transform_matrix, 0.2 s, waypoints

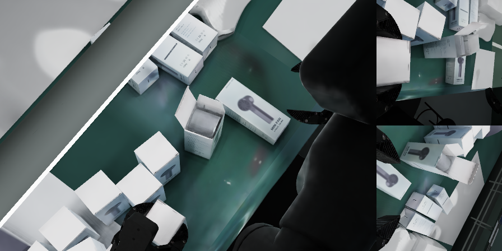R 160 -149 221, 80 31 -52, 50 -82 29, 82. L 206 234 225, 5 -72 -69, -100 -8 2, 68. Camera 87 313 1254, 19 -24 -95, -79 -61 0
right matrix: 0.333 0.498 0.801 0.160 0.488 -0.818 0.305 -0.149 0.807 0.289 -0.516 0.221; gripper: 0.082
left matrix: 0.067 -0.997 0.046 0.206 -0.691 -0.079 -0.718 0.234 0.719 0.016 -0.694 0.225; gripper: 0.068

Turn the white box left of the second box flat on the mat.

right matrix: 0.333 0.497 0.801 0.160 0.487 -0.818 0.305 -0.149 0.807 0.288 -0.515 0.221
left matrix: 0.167 -0.983 0.072 0.194 -0.618 -0.161 -0.769 0.211 0.768 0.084 -0.635 0.251; gripper: 0.063
